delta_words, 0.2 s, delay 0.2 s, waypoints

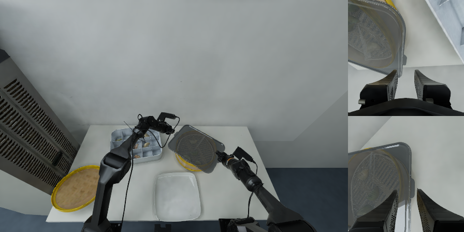R 296 760 400, 4 79 61, 78 36 -51, 27. L 0 760 583, 52 78 35, -81 32 50, 28. Camera 897, 2 73 68, 100 -3 0

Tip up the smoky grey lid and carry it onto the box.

R right 1 down 9 away 7 tipnear 2 cw 1 close 1 L right 18 down 9 away 10 cw 2 tipright 2 close 1
